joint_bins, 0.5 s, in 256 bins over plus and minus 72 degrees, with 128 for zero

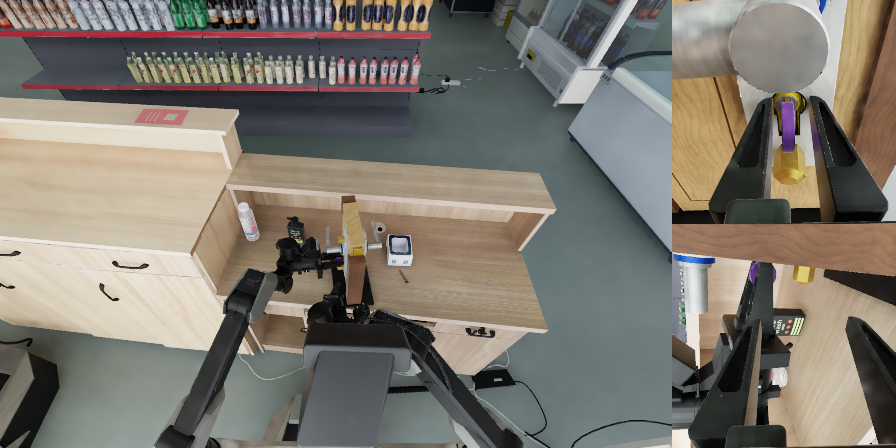R joints 58 141 -71 -49 -66 94, 387 3 181, 94 -17 -28, -31 -21 -93, 47. L joints -19 160 -105 -53 -63 10, 505 3 177, 14 -99 -1, -99 -14 -2, 20. Camera -59 5 1013, 65 1 -76, 1 -100 0

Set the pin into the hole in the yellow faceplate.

129 106 153 130 135 107 102 137 120 145 120 119 136 49
